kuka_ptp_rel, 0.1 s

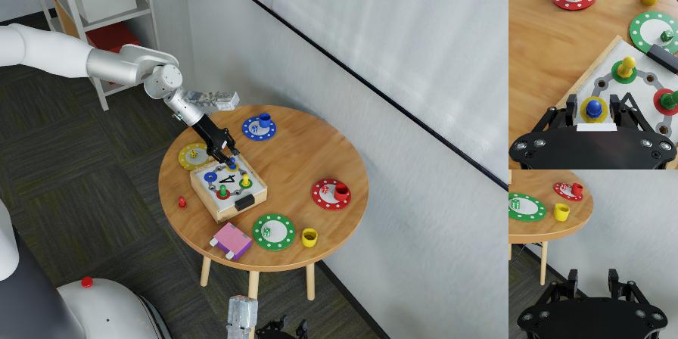R joints 47 81 -95 -87 46 -29 -5, 454 -400 112, 85 36 -39, 51 -76 41, 34. L joints -58 32 74 -70 -51 34 -17, 572 60 97, 42 -50 -76, -76 -65 0, 34. Camera 223 -614 911, 35 56 -75, 86 -51 2

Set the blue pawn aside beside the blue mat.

R: GRIP(33.7)
L: PTP_REL {A1 0.10, A2 -0.22, A3 0.07, A4 0.44, A5 0.15, A6 -0.39, A7 -0.05}
L: GRIP(33.7)
